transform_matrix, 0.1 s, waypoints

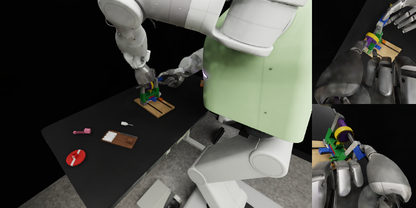R 483 -67 151, 69 73 -3, 2 2 100, 20, tips -43 -82 195, -42 -110 196, -24 -79 96, -4 -83 91, 16 -88 80. L 473 59 195, 38 -76 -53, -71 13 -70, 30, tips -45 74 197, -44 113 197, -25 76 99, -5 79 94, 14 82 85. Camera -67 610 564, 53 -62 -57, -76 -65 0
right matrix: -0.728 0.023 0.685 0.483 0.686 0.021 0.728 -0.067 0.002 1.000 -0.031 0.151; gripper: 0.020; thumb: -0.043 -0.082 0.195; index: -0.042 -0.110 0.196; middle: -0.024 -0.079 0.096; ring: -0.004 -0.083 0.091; little: 0.016 -0.088 0.080
left matrix: -0.600 -0.706 0.376 0.473 -0.633 0.131 -0.763 0.059 0.489 -0.696 -0.526 0.195; gripper: 0.030; thumb: -0.045 0.074 0.197; index: -0.044 0.113 0.197; middle: -0.025 0.076 0.099; ring: -0.005 0.079 0.094; little: 0.014 0.082 0.085

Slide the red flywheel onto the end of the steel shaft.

right matrix: -0.729 0.021 0.684 0.483 0.684 0.020 0.729 -0.066 0.002 1.000 -0.029 0.151; gripper: 0.000; thumb: -0.044 -0.081 0.195
left matrix: -0.729 -0.588 0.349 0.447 -0.593 0.289 -0.752 0.114 0.341 -0.755 -0.559 0.248; gripper: 0.033; thumb: -0.045 0.075 0.197
